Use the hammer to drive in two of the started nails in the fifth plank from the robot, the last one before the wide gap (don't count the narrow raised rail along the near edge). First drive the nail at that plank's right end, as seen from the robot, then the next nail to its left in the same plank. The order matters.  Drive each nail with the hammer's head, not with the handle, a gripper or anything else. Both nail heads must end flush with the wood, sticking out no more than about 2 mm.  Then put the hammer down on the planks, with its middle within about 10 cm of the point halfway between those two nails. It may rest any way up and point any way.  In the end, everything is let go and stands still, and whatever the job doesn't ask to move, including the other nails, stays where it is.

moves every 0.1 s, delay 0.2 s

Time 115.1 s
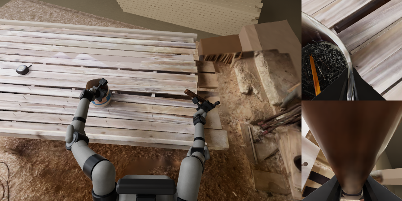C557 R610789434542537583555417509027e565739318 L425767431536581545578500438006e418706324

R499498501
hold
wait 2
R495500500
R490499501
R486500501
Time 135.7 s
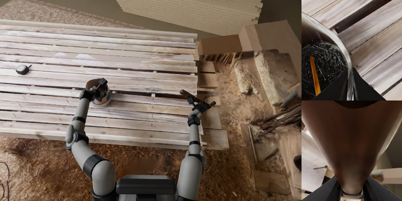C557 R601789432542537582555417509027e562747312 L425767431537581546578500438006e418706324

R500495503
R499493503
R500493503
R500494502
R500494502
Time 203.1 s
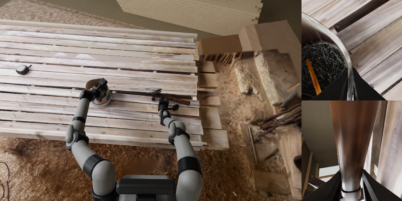C557 R526783441501519598493598481027e536705331 L424767431536581545578500438006e418706324

R512353554526498490490
R514384536520501493490
R504459509507500498490
R499505498
R490584476487500505490
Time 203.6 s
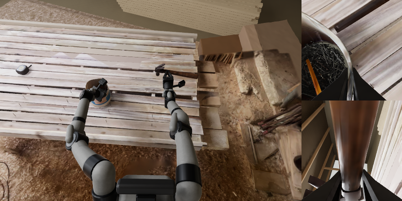C557 R532731458499490599507599510027e536694331 L424767431536581545578500438006e418706324

R483648456477500509490
R475679431472501511490
R466686411469500512490
R486540478493499504490
R500500500500500500472
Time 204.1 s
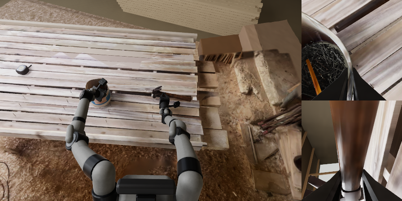C557 R528785439501515599495599485030e537707331 L424767431536581545578500438006e418706324

R500500500500500500473
R499500499499500500473
R497501499
R499503498
R500503498
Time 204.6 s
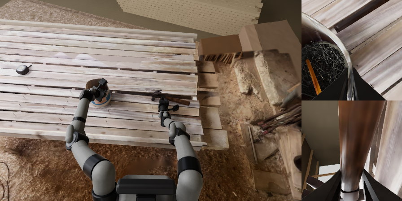C557 R526783440500517598495598483028e537708331 L424767431536581545578500438006e418706324

R501491494
R502478491500499501490
R507468489
R518466489504500499490
R522472492504501499490
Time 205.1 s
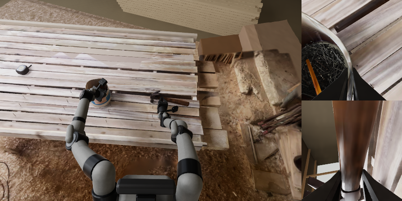C557 R523780434496520598494598479027e540701331 L424767431536581545578500438006e418706324

R518482494503501500490
R509491497e513493498
R502495500e509499499
R501496502
R503498501
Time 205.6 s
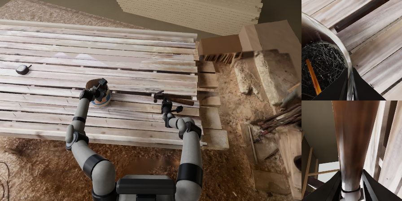C557 R529773431496518598495598482027e546691331 L424767431536581545578500438006e418706324

R502499501
R501499501
hold
R501498501
R501497501
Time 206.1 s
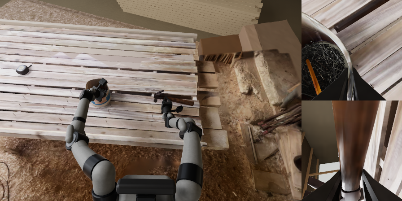C557 R530773431497518598495598482027e547691331 L424767431536581545578500438006e418706324

hold
hold
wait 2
R500442546511500492490
R501385593522500484490
R501382578522501488490
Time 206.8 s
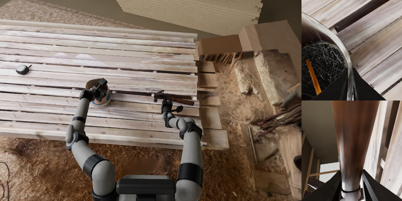C557 R531770435498516599499599484027e545691331 L424767431536581545578500438006e418706324

R495422534513500495490e482491500
R490486504
R489516497495497500490
R487586476485498504490
R484645458477500508490
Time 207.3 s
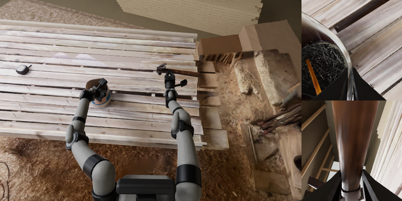C557 R532735456499493600510599507027e537693331 L424767431536581545578500438006e418706324

R475683431470500510490
R464693410466499512490
R483545475491498503490
R500500500500500500473
R500500500500500500473
